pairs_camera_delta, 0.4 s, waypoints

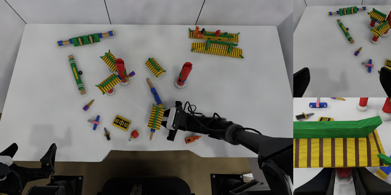R 41 77 712, -83 -8 54, 27 -92 28, 22. L -305 138 506, 1 -58 82, 100 1 -1, 100. Camera 750, 0 -29 -96

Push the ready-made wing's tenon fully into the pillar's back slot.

R: position x=+144 y=-92 z=-43 rotation rx=+7.7 ry=+6.2 rz=+26.9 grip=-22 | L: position x=+5 y=-87 z=+15 rotation rx=-10.5 ry=-0.1 rz=+0.9
